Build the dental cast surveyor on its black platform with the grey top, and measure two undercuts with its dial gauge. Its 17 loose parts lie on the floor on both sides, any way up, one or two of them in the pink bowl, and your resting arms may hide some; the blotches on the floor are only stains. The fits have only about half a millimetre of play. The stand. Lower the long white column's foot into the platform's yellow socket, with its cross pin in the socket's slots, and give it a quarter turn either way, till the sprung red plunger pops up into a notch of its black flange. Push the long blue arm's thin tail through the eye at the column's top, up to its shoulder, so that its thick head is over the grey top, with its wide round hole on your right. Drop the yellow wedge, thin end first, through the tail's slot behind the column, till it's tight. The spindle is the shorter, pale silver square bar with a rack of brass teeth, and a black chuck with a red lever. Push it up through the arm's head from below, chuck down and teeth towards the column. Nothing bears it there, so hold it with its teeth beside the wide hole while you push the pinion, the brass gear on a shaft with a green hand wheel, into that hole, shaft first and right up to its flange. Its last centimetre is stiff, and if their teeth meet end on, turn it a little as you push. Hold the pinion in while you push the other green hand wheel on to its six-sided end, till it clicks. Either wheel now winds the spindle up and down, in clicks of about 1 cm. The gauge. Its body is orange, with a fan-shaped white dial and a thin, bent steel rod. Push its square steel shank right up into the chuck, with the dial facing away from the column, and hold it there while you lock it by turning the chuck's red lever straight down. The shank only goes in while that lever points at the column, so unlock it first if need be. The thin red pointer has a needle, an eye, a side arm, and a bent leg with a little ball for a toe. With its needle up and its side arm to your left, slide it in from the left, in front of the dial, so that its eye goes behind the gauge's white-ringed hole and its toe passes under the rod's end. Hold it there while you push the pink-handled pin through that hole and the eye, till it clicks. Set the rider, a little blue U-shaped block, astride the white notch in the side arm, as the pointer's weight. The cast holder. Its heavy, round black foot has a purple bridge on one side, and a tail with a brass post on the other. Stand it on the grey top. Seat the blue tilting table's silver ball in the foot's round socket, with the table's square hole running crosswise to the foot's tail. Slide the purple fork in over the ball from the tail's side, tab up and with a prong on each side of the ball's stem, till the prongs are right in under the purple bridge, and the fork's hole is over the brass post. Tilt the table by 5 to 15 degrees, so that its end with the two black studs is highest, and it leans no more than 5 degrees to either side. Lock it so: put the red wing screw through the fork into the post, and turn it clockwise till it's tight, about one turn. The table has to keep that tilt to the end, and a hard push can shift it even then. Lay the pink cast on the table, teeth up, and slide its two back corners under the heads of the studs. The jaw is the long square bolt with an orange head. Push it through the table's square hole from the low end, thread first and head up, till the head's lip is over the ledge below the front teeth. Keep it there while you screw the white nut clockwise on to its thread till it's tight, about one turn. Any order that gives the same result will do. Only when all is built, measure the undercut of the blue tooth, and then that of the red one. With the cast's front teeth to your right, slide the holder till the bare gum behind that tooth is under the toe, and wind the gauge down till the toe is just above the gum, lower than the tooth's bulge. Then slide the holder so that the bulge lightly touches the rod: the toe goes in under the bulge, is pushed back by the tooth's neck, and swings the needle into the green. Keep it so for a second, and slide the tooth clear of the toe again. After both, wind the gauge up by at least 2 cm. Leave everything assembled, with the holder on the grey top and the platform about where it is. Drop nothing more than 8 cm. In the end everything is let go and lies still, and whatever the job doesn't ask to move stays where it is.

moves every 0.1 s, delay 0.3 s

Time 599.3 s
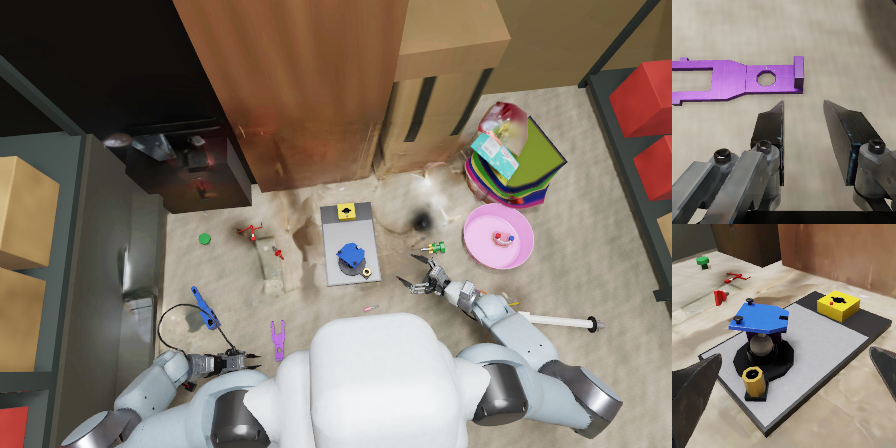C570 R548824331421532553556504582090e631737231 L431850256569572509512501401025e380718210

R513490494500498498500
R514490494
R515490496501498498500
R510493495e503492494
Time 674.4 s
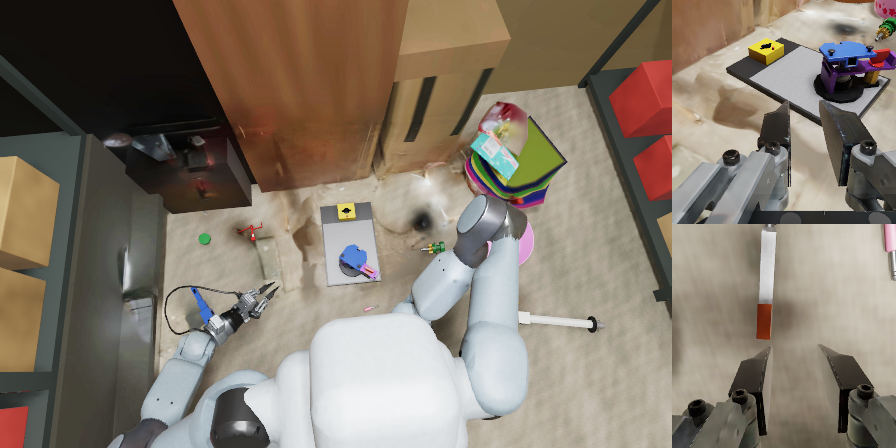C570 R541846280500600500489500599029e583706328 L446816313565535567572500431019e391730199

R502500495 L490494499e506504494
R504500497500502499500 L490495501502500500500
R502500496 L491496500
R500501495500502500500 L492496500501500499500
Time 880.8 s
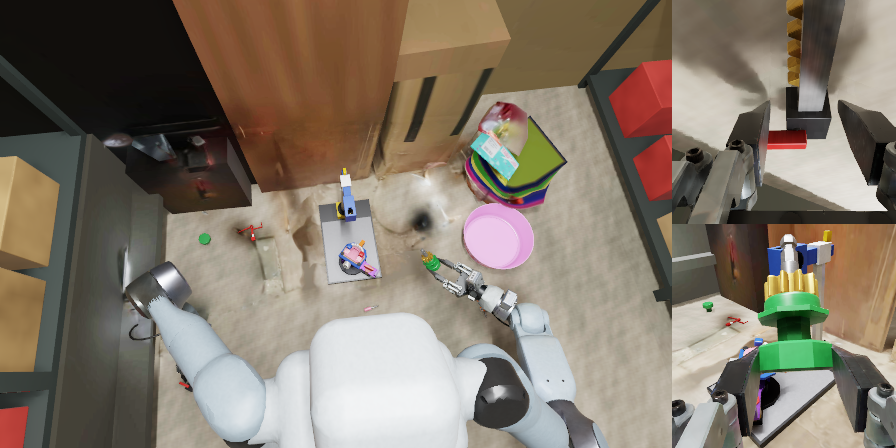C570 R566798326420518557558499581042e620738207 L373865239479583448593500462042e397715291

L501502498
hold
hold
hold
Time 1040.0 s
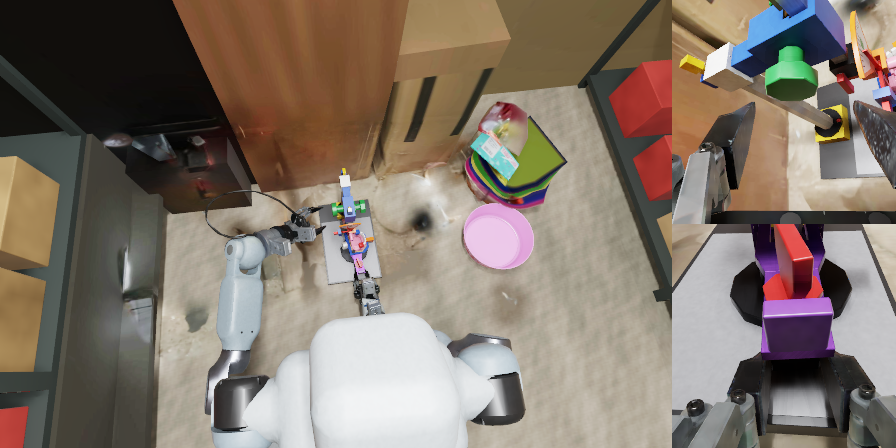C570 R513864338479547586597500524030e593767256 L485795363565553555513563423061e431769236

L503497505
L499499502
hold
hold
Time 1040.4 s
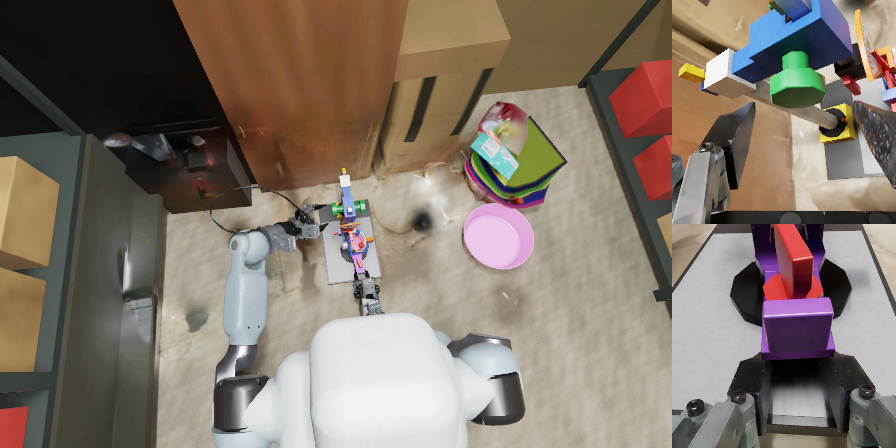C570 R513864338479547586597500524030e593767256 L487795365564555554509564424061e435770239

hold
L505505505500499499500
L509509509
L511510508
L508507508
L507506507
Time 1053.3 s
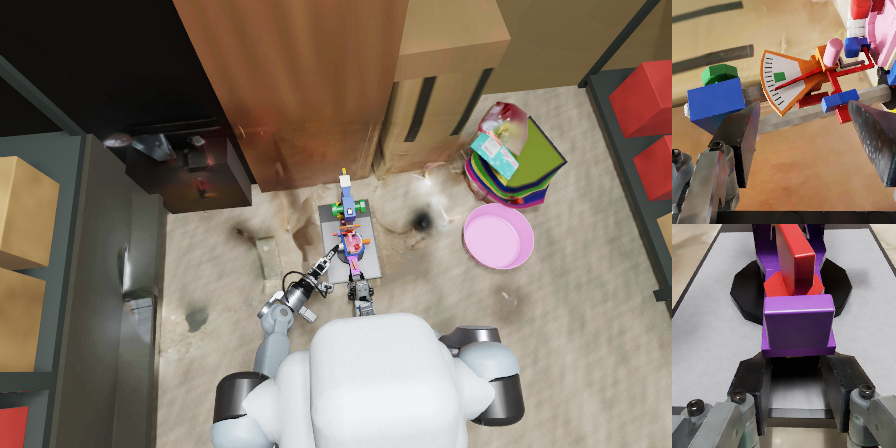C570 R509864337482546587598499521030e588767261 L493820345557512581475597503055e449768206

R490499498
R491499498
R491499499
R491499499
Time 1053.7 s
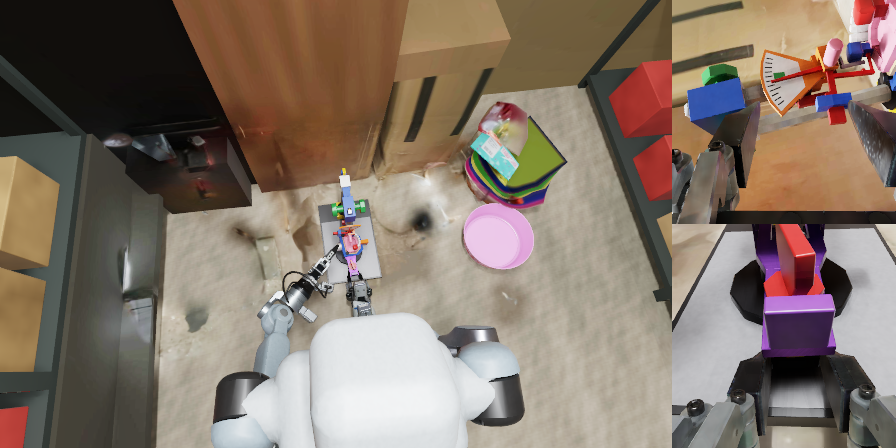C570 R507864336482546587598499521030e587768262 L493820345557512581475597503055e449768206

R491499498
R491499498
R491499499
R491499499
R491499498
R491499498
R491499498
R491499499
R489499499
R487499499
R488499499
R490499499
R491499499
R491499499
R491499499
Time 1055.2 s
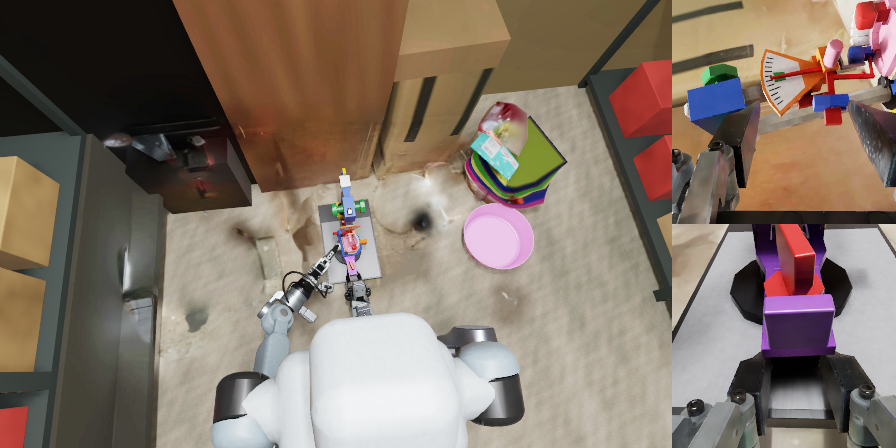C570 R506864337482546587598499521030e586768262 L493820345557512581475597503055e449768206

R491499499
R491499499
R491499499
R491499499
R491499499
R491499499
R491499499
R491499499
R491499499
R491499499
R491499499
R491499499
R491499499
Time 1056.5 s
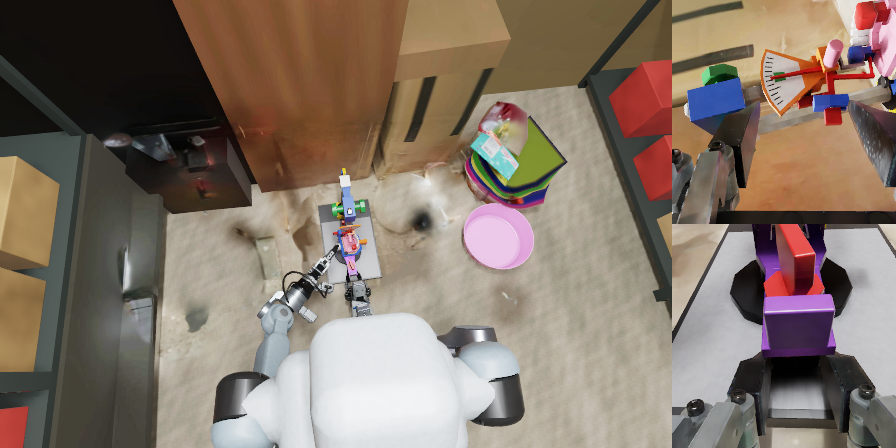C570 R506864337482546587598499521030e586768262 L493820345557512581475597503055e449768206

R491499499
R491499499
R491499499
R491499499
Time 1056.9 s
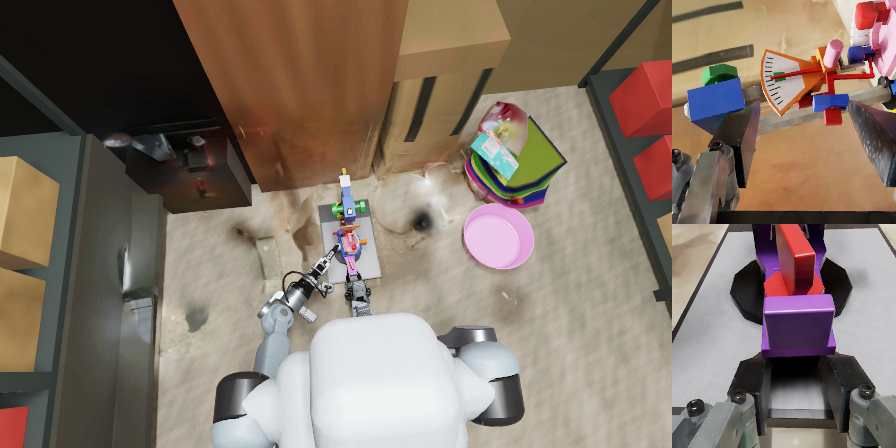C570 R506864337482546587598499521030e586768262 L493820345557512581475597503055e449768206

R491499499
R491499499
R491499499
R491499499
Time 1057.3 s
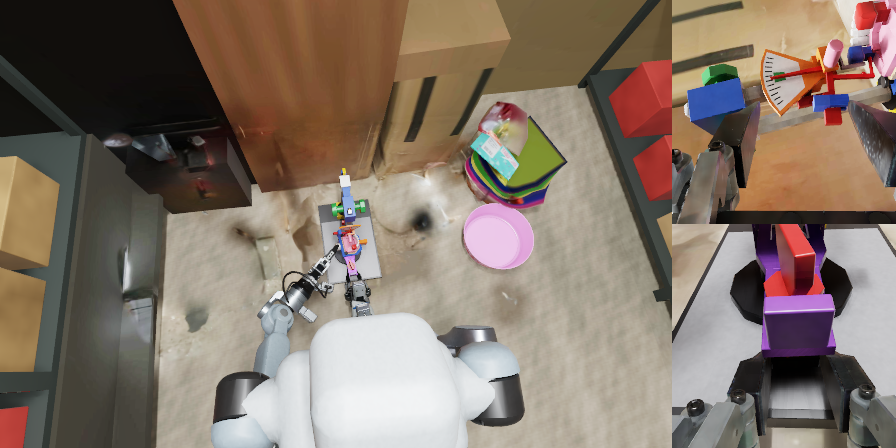C570 R506864337482546587598499521030e586768262 L493820345557512581475597503055e449768206

R490499499
R489499500
R489499499
R490499499
R490499499
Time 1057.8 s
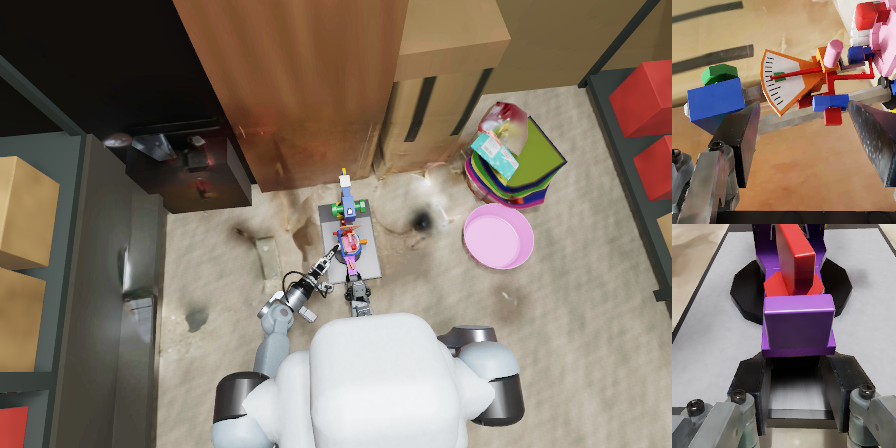C570 R506864337482546587598499521030e586768262 L493820345557512581475597503055e449768206

R490499499
R491499499
R491499499
R491499499
R491499499
R491499499
R491499499
R491499499
R491499499
R491499499
R491499499
R491499499
R491499499
R491499499
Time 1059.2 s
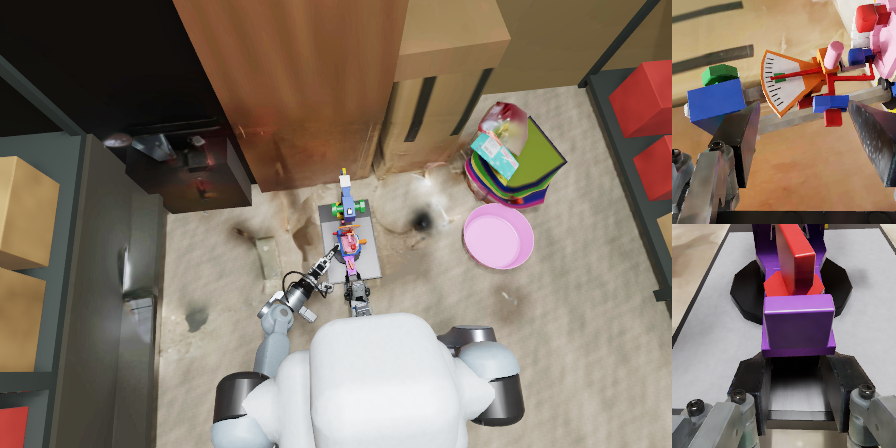C570 R506864337482546587598499520030e585768262 L493820345557512581475597503055e449768206

R491499499
R491499499
R491499499
R491499499
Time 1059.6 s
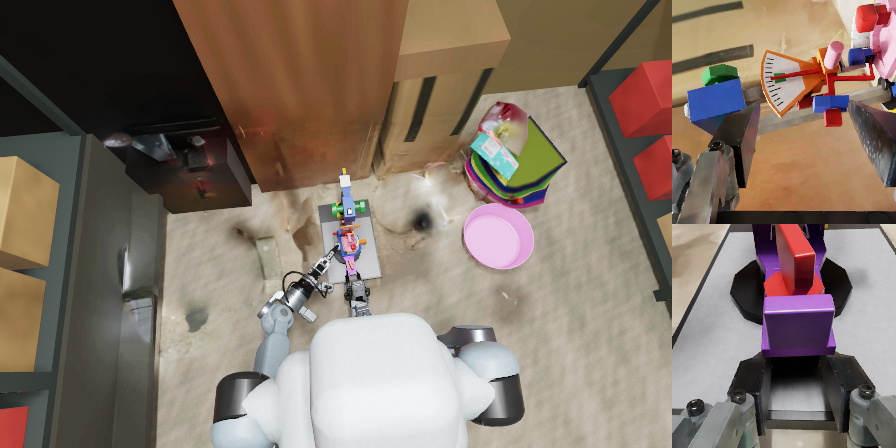C570 R506864337482546587598499520030e585768262 L493820345557512581475597503055e449768206

R491499499
R491499499
R491499499
R495499499
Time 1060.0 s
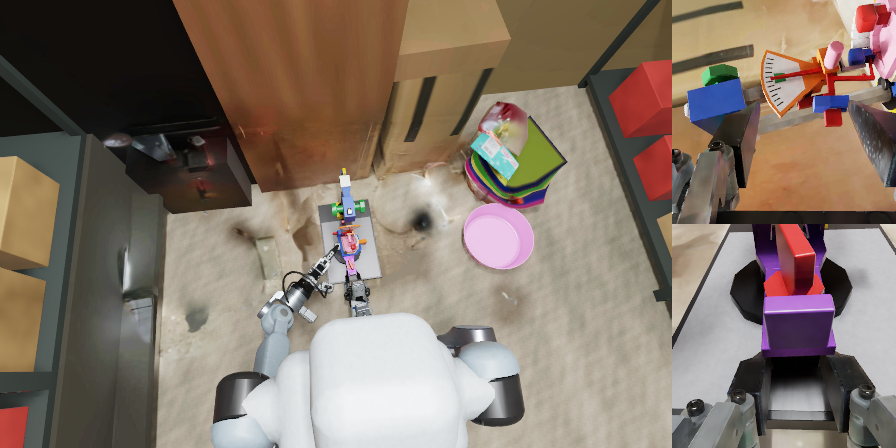C570 R506864337482546587598499520030e586768262 L493820345557512581475597503055e449768206

R500499500500497501490
R504499500500496501490
R507499500
R510499501
R512499503500499500490
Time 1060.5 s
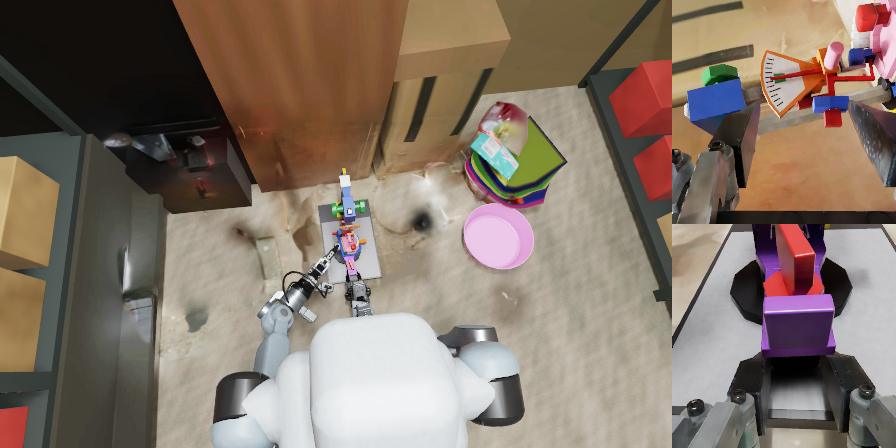C570 R506864336480546586597499523030e587768262 L493820345557512581475597503055e449768206

R514499504e512497493
R516499505e511497492
R513499511
R509499518501501500490
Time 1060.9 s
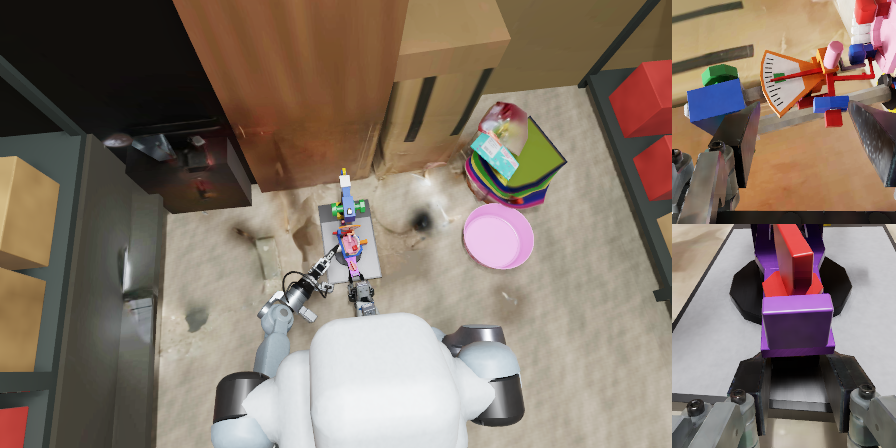C570 R508864335477547585596500527030e591766262 L493820345557512581475597503055e449768206

R505499524
R504499528
R502499528
R500498525
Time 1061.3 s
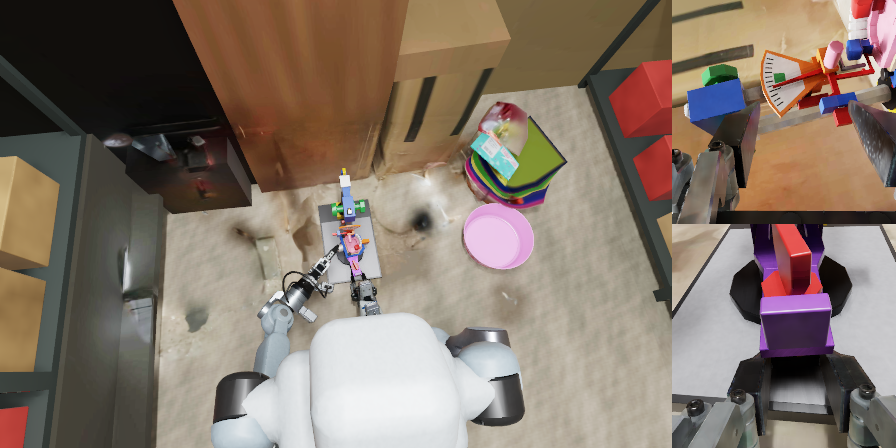C570 R510864337475547585596501527030e592766261 L493820345557512581475597503055e449768206

R501498520
R500498516e496501500
R499498515e495502499
R498498514
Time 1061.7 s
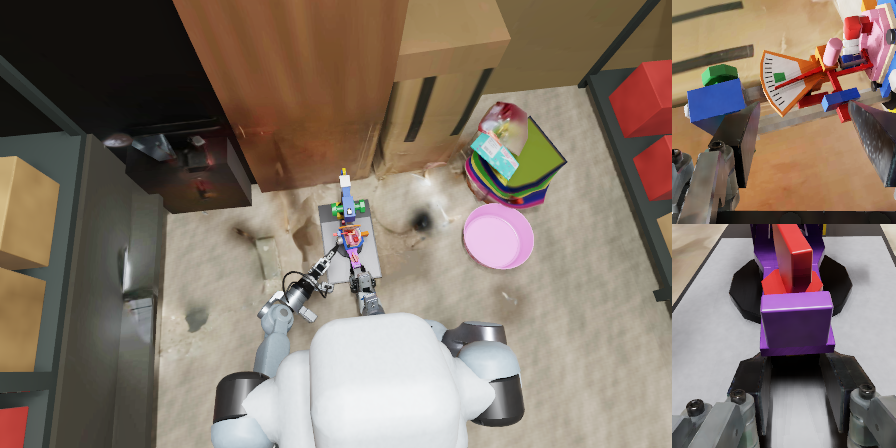C570 R509864344476547585596501527030e590766263 L493820345557512581475597503055e449768206

R498498512
R496498508
R494498506
R493497505
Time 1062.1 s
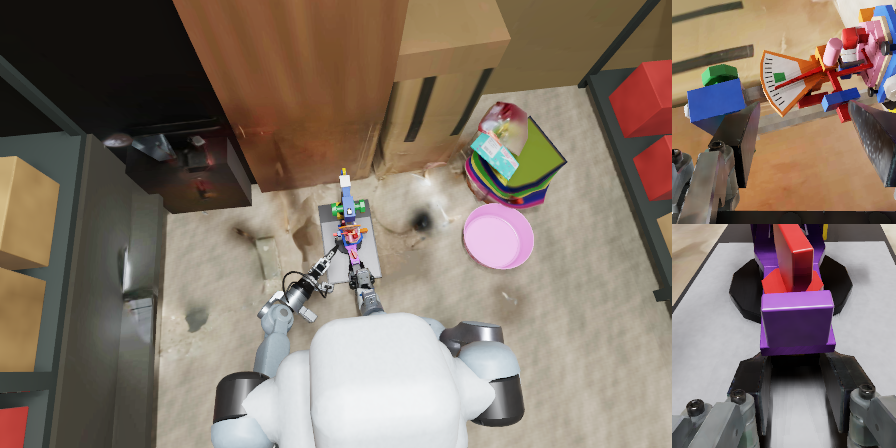C570 R508864347477547585596500526030e589767263 L493820345557512581475597503055e449768206

R494497504
R495497504
R496497504
R496497504
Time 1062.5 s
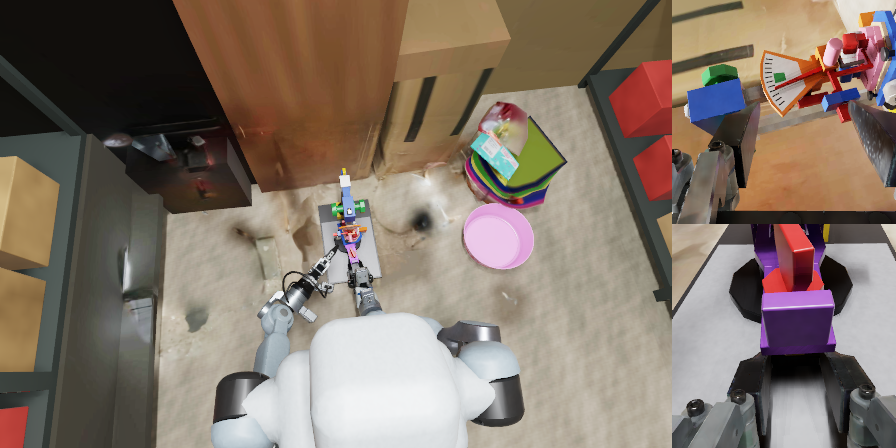C570 R508864348478547586597500526030e587767264 L493820345557512581475597503055e449768206

R496497504
R495497504
R495497504
R496497504
R496497504
R496497504
R496497504
R496497504
R496497504
R493497504500501500490
R490497503500502500490
R488497503501503501490
R488497502
R488497501
R488497501
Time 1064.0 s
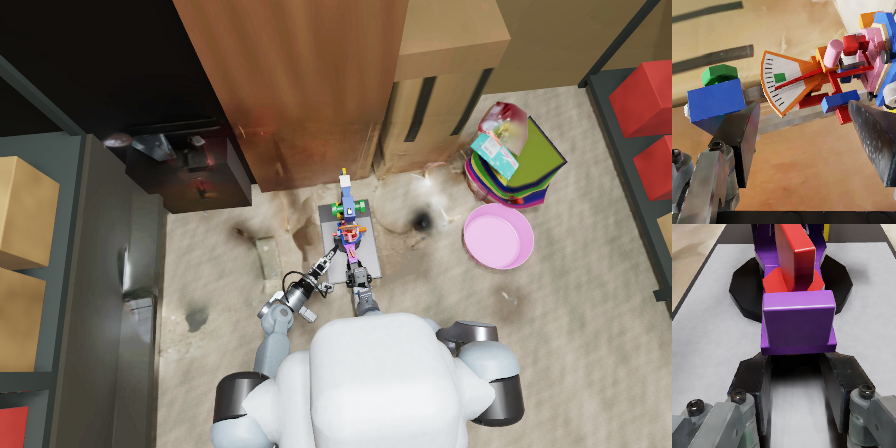C570 R506865348481547586597499522030e585768263 L493820345557512581475597503055e449768206

R489497501
R491497501
R492497501
R493497501
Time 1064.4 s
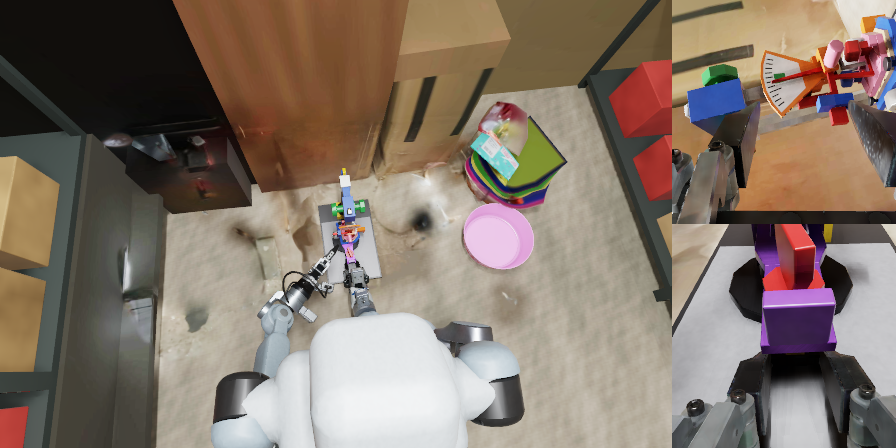C570 R505865348481546587598499522030e583768263 L493820345557512581475597503055e449768206

R493497501
R492497501
R492497501
R493497501
R493497501
R492497501
R492497501
R493497501
R493497501
R491497501
R490497500
R489497500
R489497499
R490497500
R491497500
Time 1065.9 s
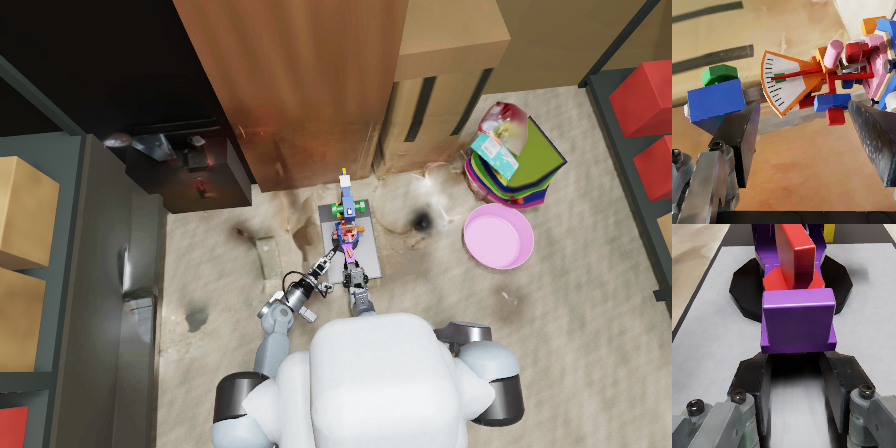C570 R504865348481546587598499521030e582769263 L493820345557512581475597503055e449768206

R491497500
R491497500
R491497500
R491497500
R491497500
R491497500
R492497500
R492497500
R491497500
R492497500
R492497500
R491497500
R491497500
R492497500
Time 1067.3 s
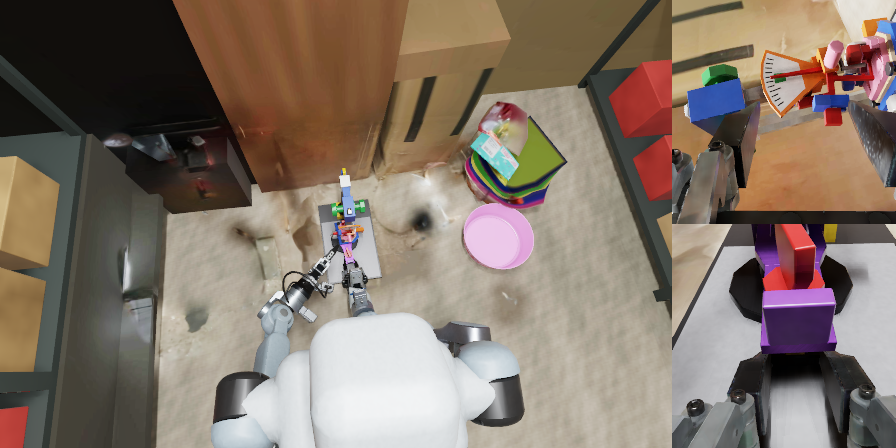C570 R504865348482546587598499521030e582769263 L493820345557512581475597503055e449768206

R492497500
R491497500
R491497500
R492497500
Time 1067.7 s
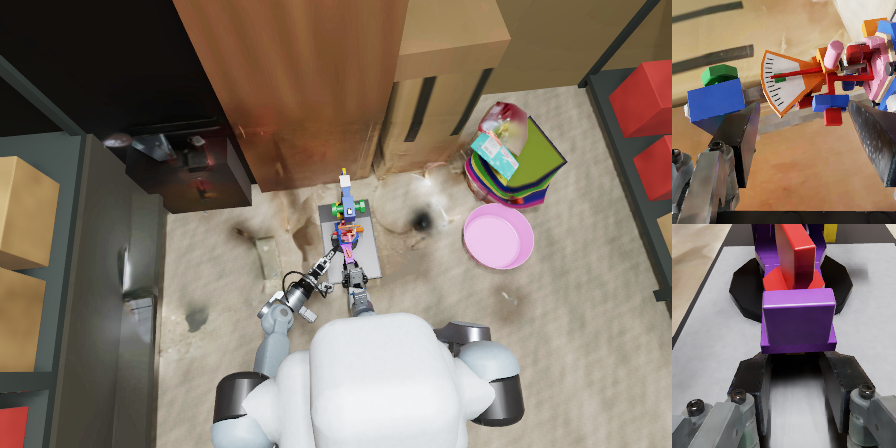C570 R504865348482546587598499521030e582769263 L493820345557512581475597503055e449768206

R492497500
R492497500
R492497500
R492497500
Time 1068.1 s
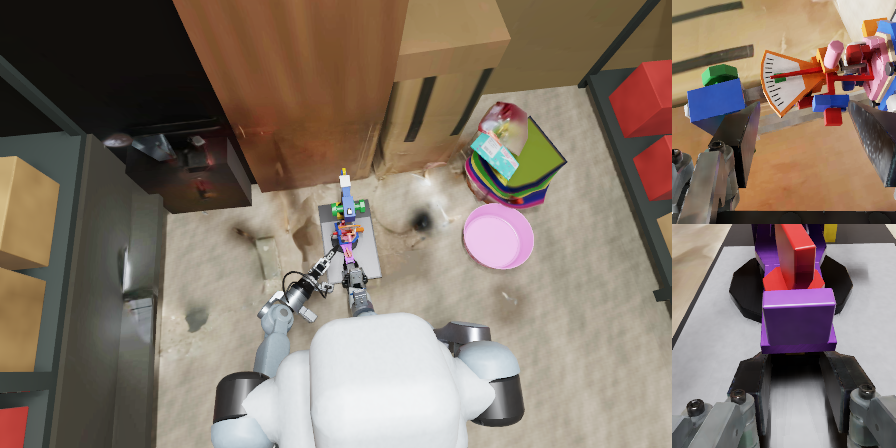C570 R504865348482546587598499521030e582769263 L493820345557512581475597503055e449768206

R492497500
R492497500
R496497501
R501497501500498501490
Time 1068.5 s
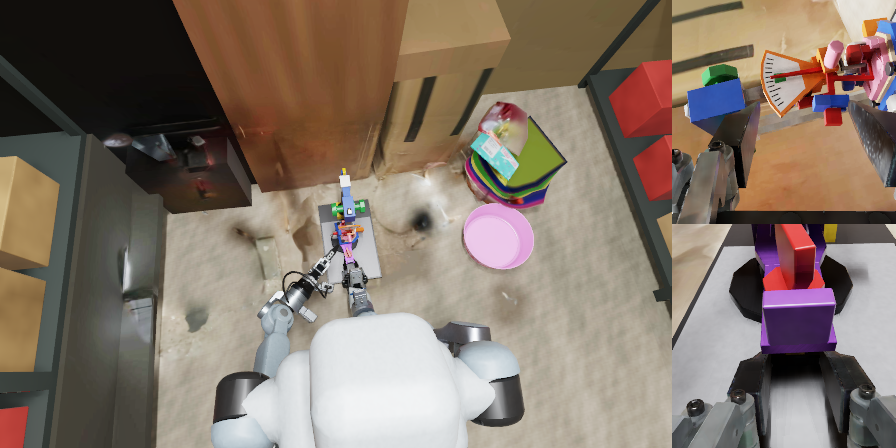C570 R504865348482546587598499521030e582769263 L493820345557512581475597503055e449768206

R505497502
R508497503500498501490
R510497505
R511497506
R510497507501500500490
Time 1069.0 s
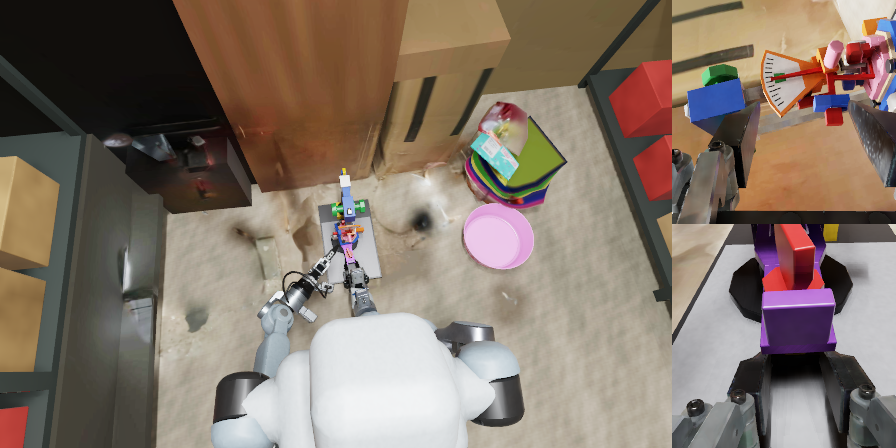C570 R505864347479547586597500524030e584768263 L493820345557512581475597503055e449768206

R510497507
R512497508
R513497508501500500490
R510497508
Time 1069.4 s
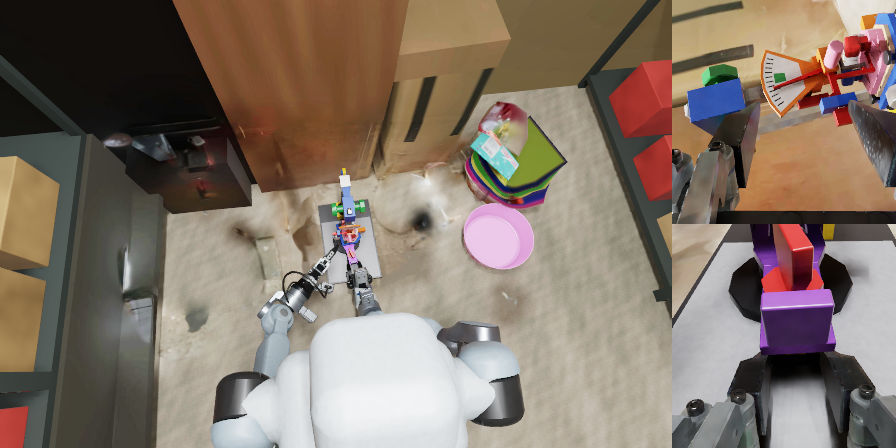C570 R507865347477547585596500526030e587767263 L493820345557512581475597503055e449768206

R508497508
R505497508
R505497508
R505497507
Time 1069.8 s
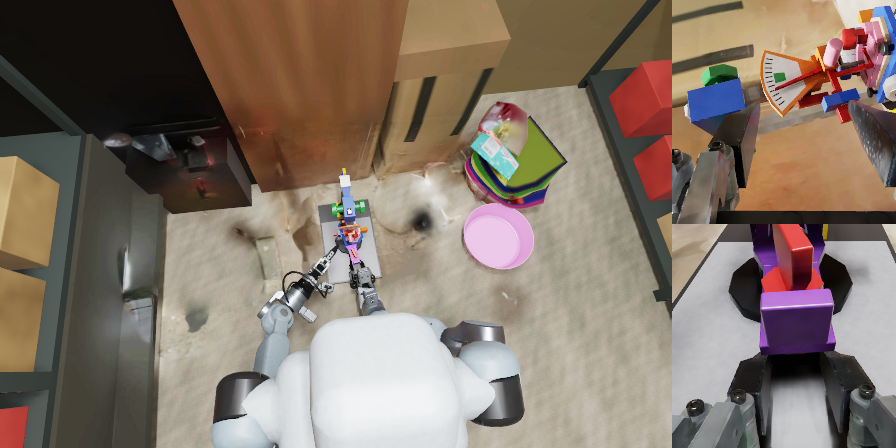C570 R509865347475547585596500528030e590766263 L493820345557512581475597503055e449768206

R505497507
R505497508
R505497508
R505497507
R505497507
R505497508
R505497508
R505497508
R505497507
R504497506501501500517
R502498504501501500517
R500498503500500500514
R495498501
R498493492
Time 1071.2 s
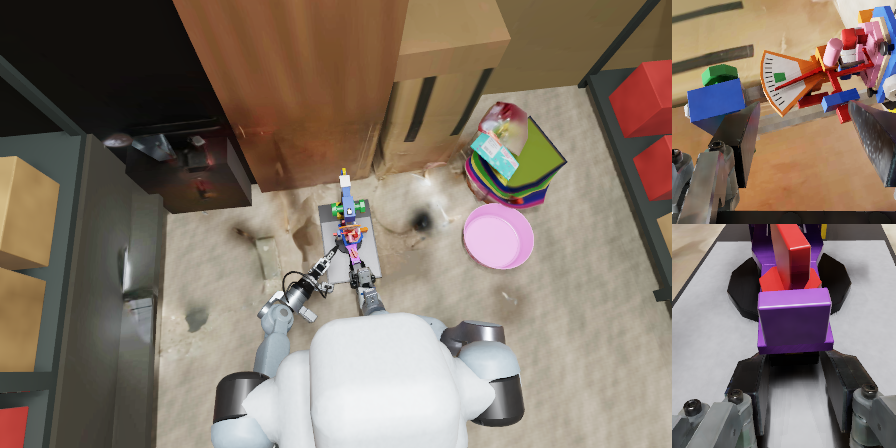C570 R510865347476547585596500527037e590766263 L493820345557512581475597503055e449768206

R501488484
R502474477
R502462476
R497448487502499502500
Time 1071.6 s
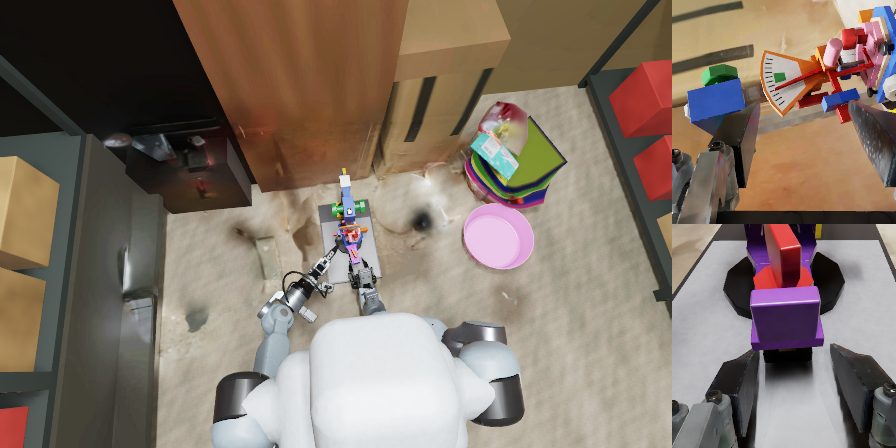C570 R511864345477548585596500527046e592766263 L493820345557512581475597503055e449768206

R493441497503498501500
R493441508508495498500
R495446513512492495500
R499458513513491493500
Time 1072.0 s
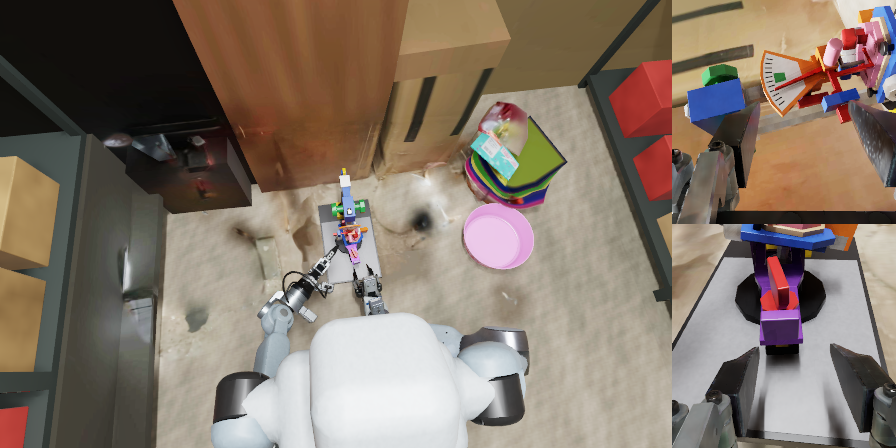C570 R514850337477548585596498527046e603761260 L493820345557512581475597503055e449768206

R500465513514490492500
R500470514514490491500
R501472514514491492500
R501473514515491492500
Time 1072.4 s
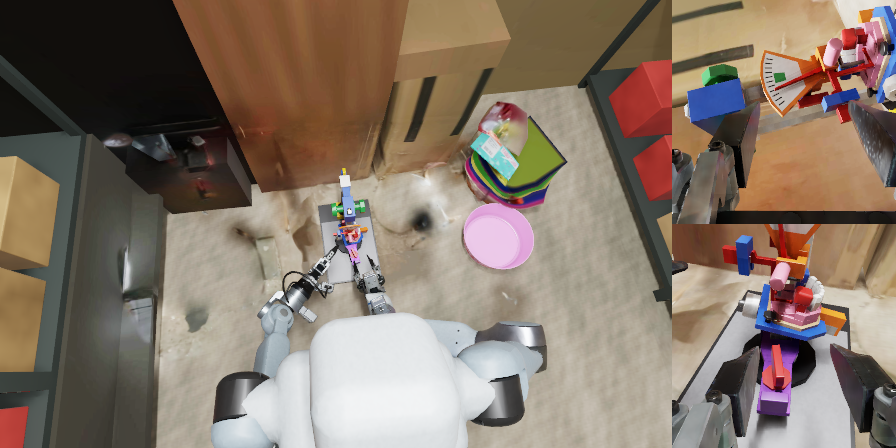C570 R514832341471537588592484536046e611756263 L493820345557512581475597503055e449768206

R502475513514491491500
R503477514514491491500
R502477514514491491500
R501480514514491491500
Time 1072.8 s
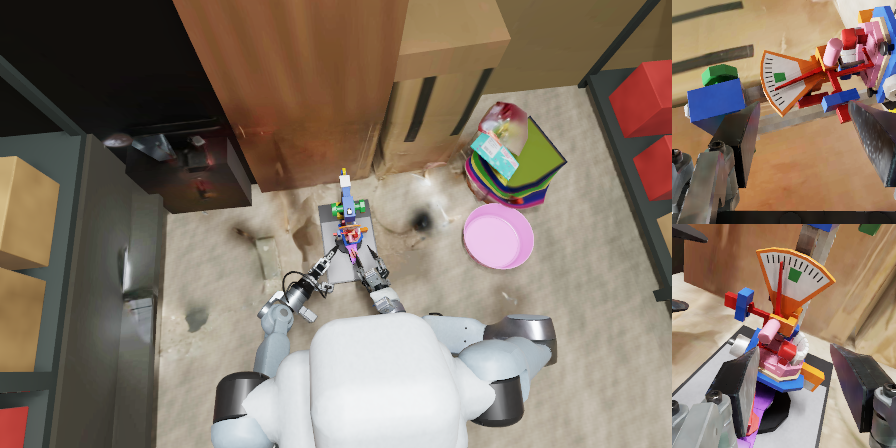C570 R515822345463523590583464543046e615751267 L493820345557512581475597503055e449768206

R501480513514490491500
R502481513514490491500
R503482514514491491500
R502484514514491491500
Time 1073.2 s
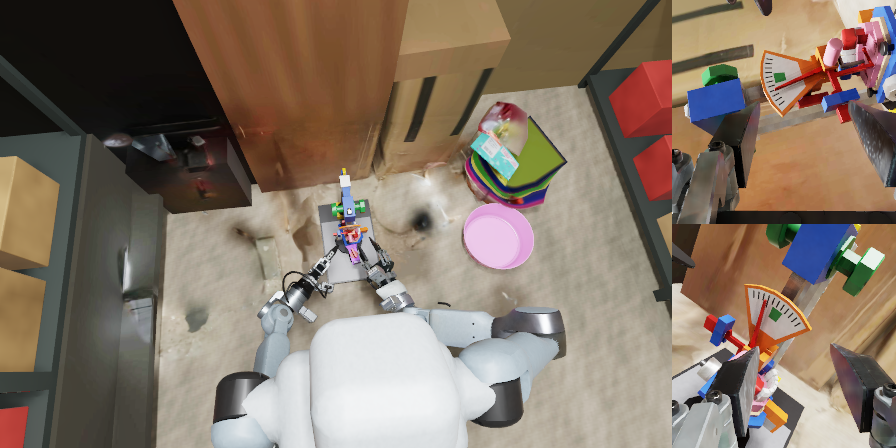C570 R516815350454512588571445545046e619747271 L493820345557512581475597503055e449768206

R502485513514491491500
R502486513514491491500
R502487513514490491500
R502488514514490491500
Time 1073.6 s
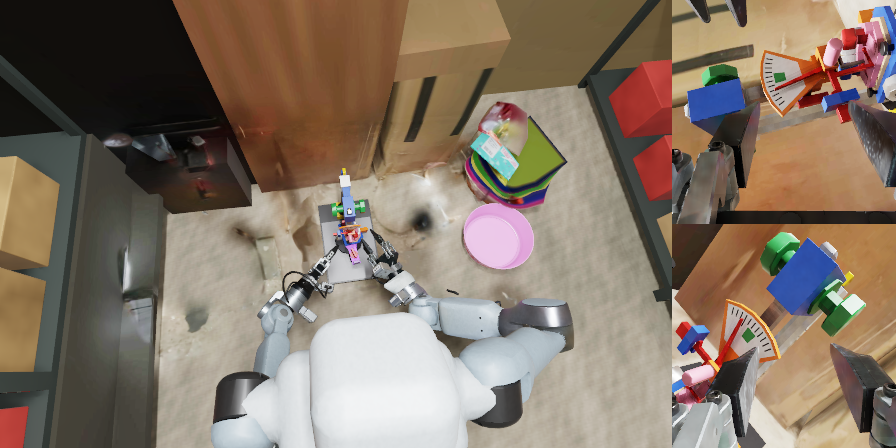C570 R518809354443502582556428540046e621743275 L493820345557512581475597503055e449768206

R503489514514491491500
R503490513514491491500
R503491513514491491500
R504492514514491490500
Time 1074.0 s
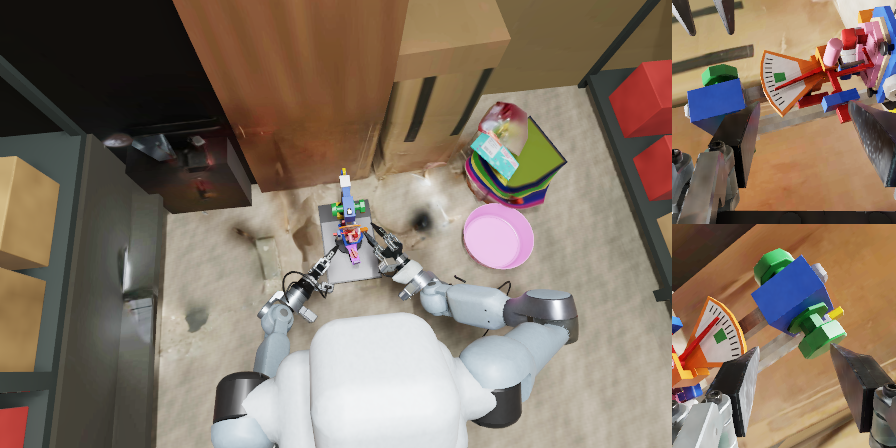C570 R519805359432495573540414531046e623739279 L493820345557512581475597503055e449768206

R503493514514491490500
R503494514514491491500
R502495514514491491500
R499496509508494495500
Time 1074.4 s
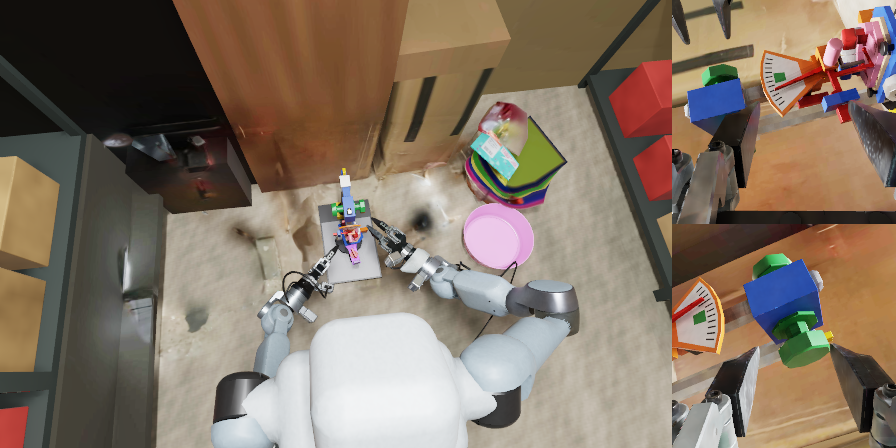C570 R521803363422492562524405518046e622736283 L493820345557512581475597503055e449768206

R499496508507495496500
R497498505509493495500
R499497509509494495500
R500497509509494494500
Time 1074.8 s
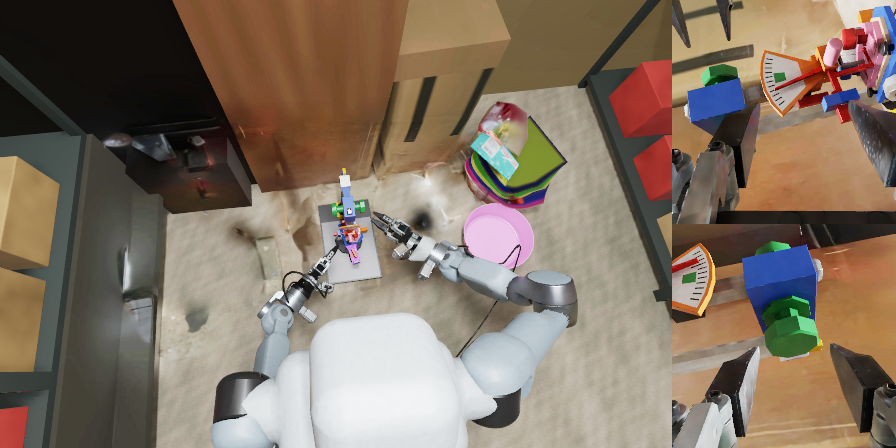C570 R523802367416492553512401505046e621734288 L493820345557512581475597503055e449768206

R499497508509493494500
R499497509509494495500
R498497506506496497500
R497498503502498499500
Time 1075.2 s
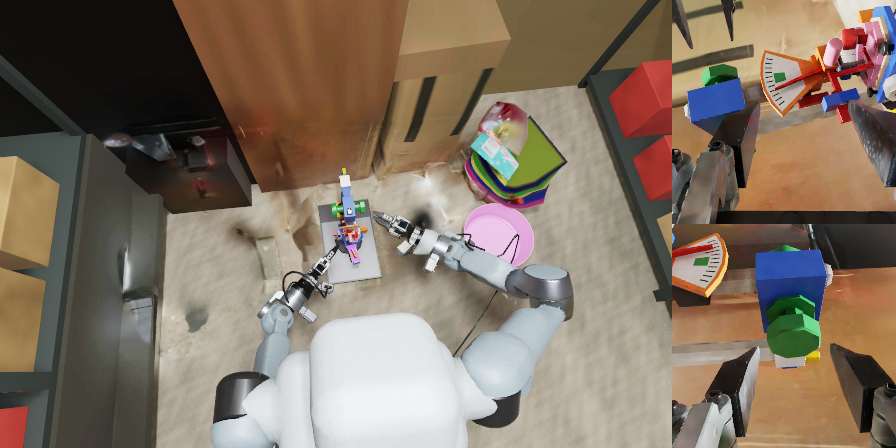C570 R524802369411494545504400493046e619734291 L493820345557512581475597503055e449768206

R496497501
R495497500
R495497500
R495497499
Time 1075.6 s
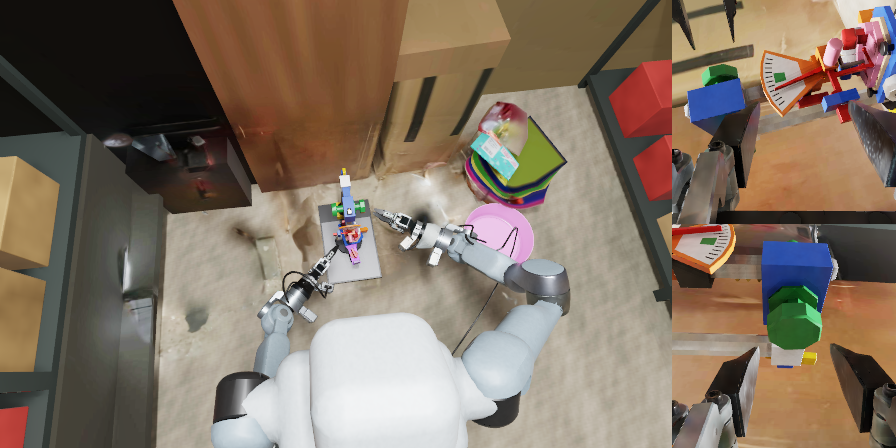C570 R525802371409495541500401487046e618733293 L493820345557512581475597503055e449768206

R495497499
R495497499
R495497500
R495497499
R496497500
R497497500
R497498500
R497498500
R497498500
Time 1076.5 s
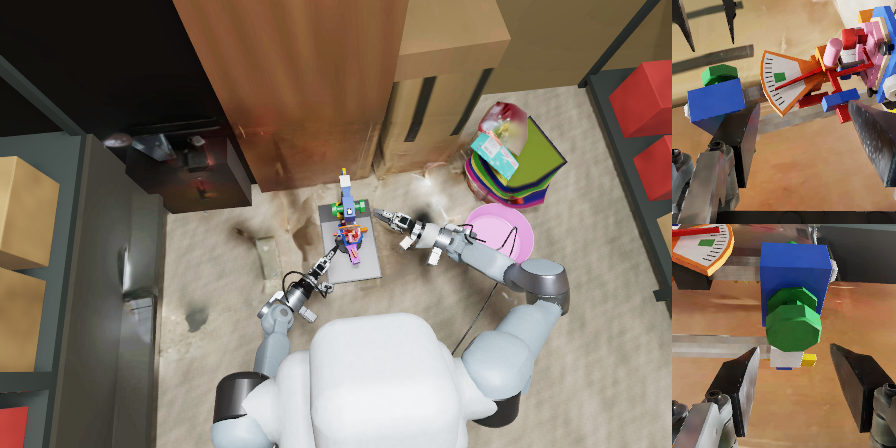C570 R524802371409494540500401487046e617733294 L493820345557512581475597503055e449768206

R497498500
R497498500
R498498500
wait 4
R492500504499499500516
R486500506499499500516
R485499507500499500512
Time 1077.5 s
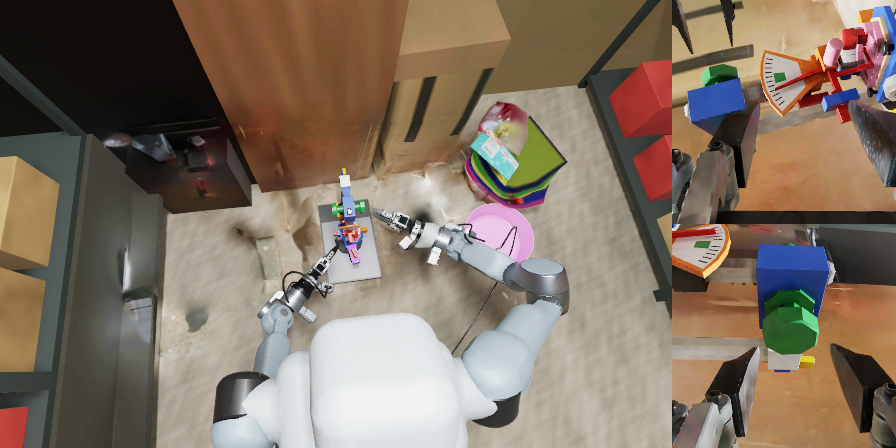C570 R523801371408494540500401487046e617733294 L493820345557512581475597503055e449768206

R490500506
R492500507
R493500505
R495499504
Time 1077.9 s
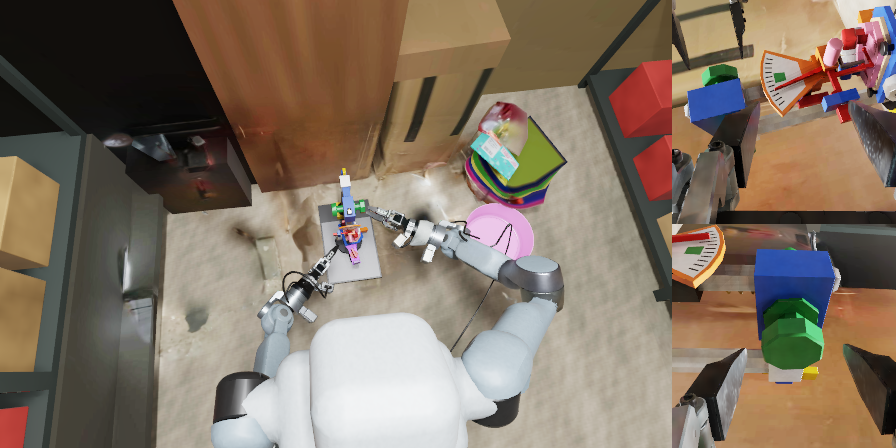C570 R518801373408495538501401488062e615734296 L493820345557512581475597503055e449768206

R496499504
R495499505
R494499505
R494499505
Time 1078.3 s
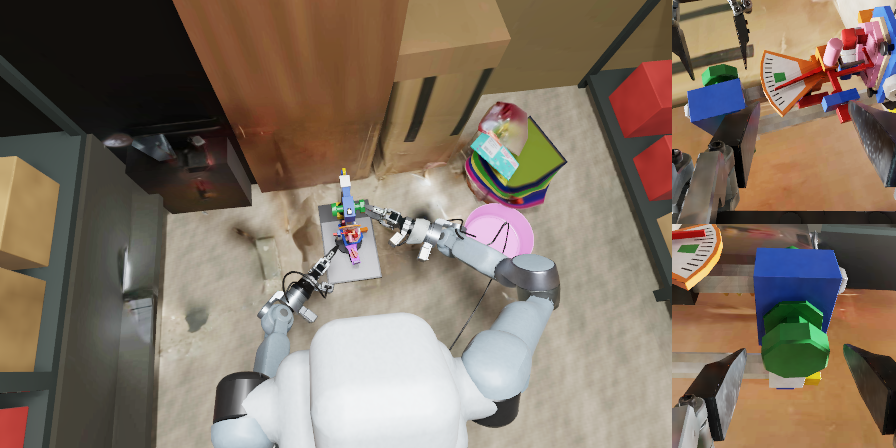C570 R516802374408495538500401488062e613734297 L493820345557512581475597503055e449768206

R497499503
R500499502
hold
hold
